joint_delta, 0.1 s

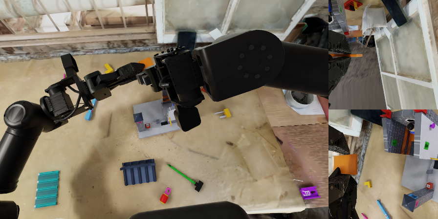R joints -106 -33 85 -110 31 -30 71, 490 33 259, 59 25 -76, -39 92 -1, 39. L joints -34 51 -27 -99 144 43 6, 510 60 256, 40 -92 1, -17 -6 98, 5. Camera 164 16 718, 40 -3 -91, -7 -100 0

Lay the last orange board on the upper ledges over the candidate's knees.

R500500500500501500500511 L500500500500500501500495
